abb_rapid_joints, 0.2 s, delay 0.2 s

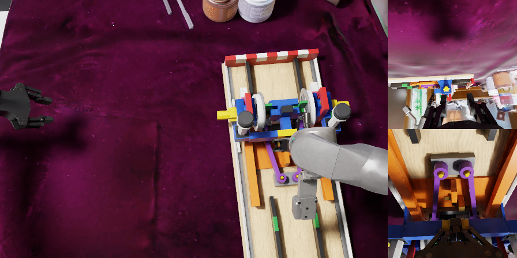R joints 88 45 -116 -101 -47 -21 47, 451 -170 78, 35 4 -94, -15 99 -1, 0. L joints -92 58 127 -56 114 17 66, 471 331 144, 15 -69 -70, 98 22 0, 33. Camera 126 13 1113, 32 2 -95, 6 -100 0
T_ROB_R: MoveAbsJ [88.0,44.9,-116.4,-101.0,-46.8,-20.8,46.9], vmax, fine, tool0;
T_ROB_R: g_MoveTo 0.0;
T_ROB_L: MoveAbsJ [-91.9,58.1,127.4,-56.5,114.2,17.0,66.4], vmax, fine, tool0;
T_ROB_L: g_MoveTo 33.4;

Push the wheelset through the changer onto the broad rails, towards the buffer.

T_ROB_R: MoveAbsJ [88.0,42.9,-115.7,-97.1,-47.1,-21.9,45.1], vmax, fine, tool0;
T_ROB_L: g_MoveTo 33.7;
